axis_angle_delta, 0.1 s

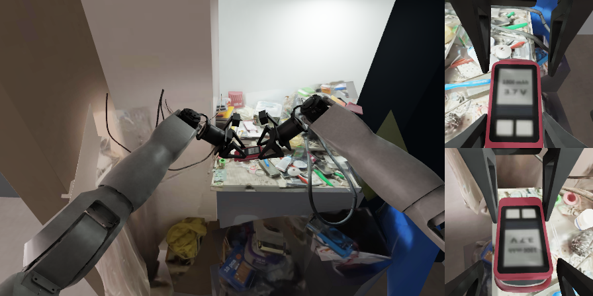R 752 -64 138, 7 68 -73, 100 -7 3, 67. L 758 -2 127, -4 -84 -54, -100 5 0, 51. Base. Camera 153 60 574, 81 1 -58, 1 -100 0

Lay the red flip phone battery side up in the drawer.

right position: 0.1 0.0 0.2; rotation: 0.45 -0.88 0.14 0.4; gripper: 6.9
left position: -0.1 0.0 -0.1; rotation: -0.85 0.15 -0.51 0.3; gripper: 4.0
